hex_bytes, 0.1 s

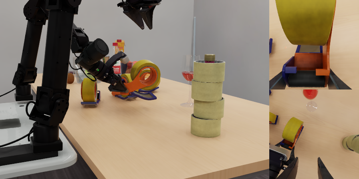R 36 -22 1012, 34 87 35, 68 2 -73, 31. L -44 196 1110, 71 60 36, 33 18 -93, 60. Camera 288, 0 18 98, 100 0 0

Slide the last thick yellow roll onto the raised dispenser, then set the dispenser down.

800800800800800800A1B7A981E8257CF7A4734C98
